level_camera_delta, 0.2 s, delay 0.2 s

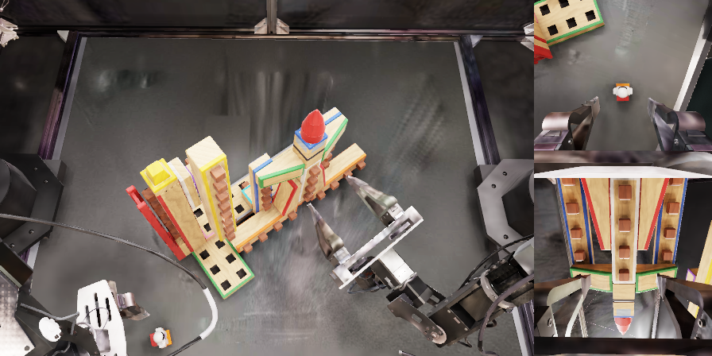R 97 569 229, -61 -2 79, -79 0 -61, 68. L -177 664 40, 25 96 9, 30 1 -95, 62. Camera 729, 0 91 41, 100 0 0

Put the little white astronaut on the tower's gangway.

R500500500500500500501 L506522502500500500499
